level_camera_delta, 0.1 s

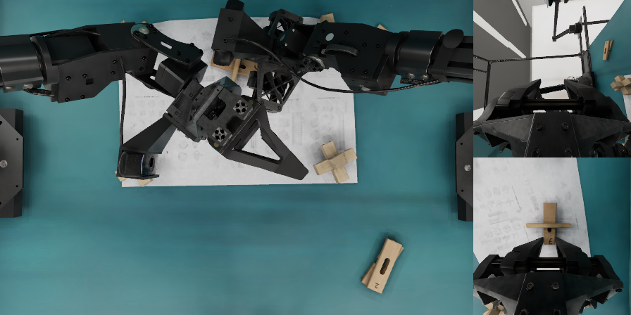R 35 677 170, -35 93 9, 24 0 97, 27. L 56 414 0, 78 -6 -63, 9 100 2, 56. Camera 698, 0 100 2, 100 0 0

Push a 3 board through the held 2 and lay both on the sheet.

R501500500500500499515 L500500500500500500501
